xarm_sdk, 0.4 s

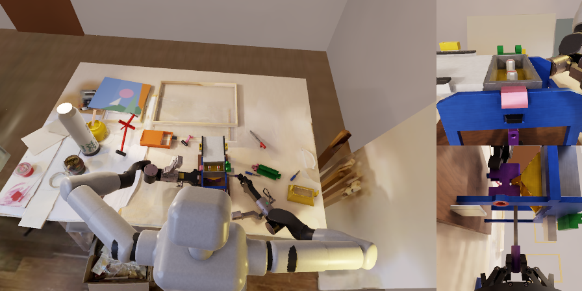R 386 -131 71, 79 61 0, 0 0 100, 12. L 379 26 39, 10 -96 -26, -100 -10 -1, 14. Camera -195 -36 1152, 57 1 -82, 6 -100 3
right.set_servo_cartesian([385.7, -131.2, 70.7, 89.9, 0.0, 127.6])
right.set_gripper_position(149)
left.set_servo_cartesian([379.3, 26.3, 38.8, -178.1, -74.8, -86.3])
left.set_gripper_position(169)

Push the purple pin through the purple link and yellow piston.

right.set_servo_cartesian([384.4, -121.0, 70.7, 89.9, -0.1, 127.7])
right.set_gripper_position(6)
left.set_servo_cartesian([379.5, 26.3, 38.7, -178.5, -74.8, -85.9])
left.set_gripper_position(0)
